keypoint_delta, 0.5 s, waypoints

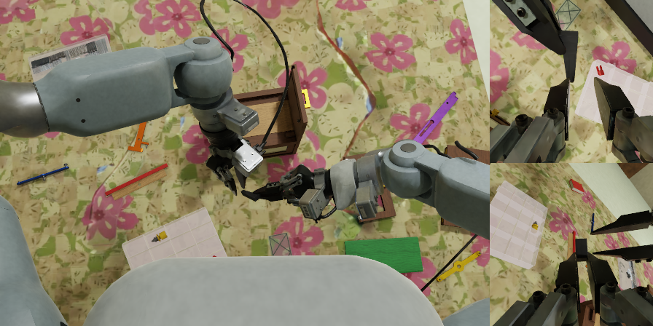R 28 928 179, -90 43 -6, -37 -69 62, 9. L -13 924 190, 18 86 -47, -68 -24 -70, 21. Camera 1200, 0 97 26, 100 0 0

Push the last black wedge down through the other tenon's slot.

R561494543508513503514532497 L476469523497502497508511532
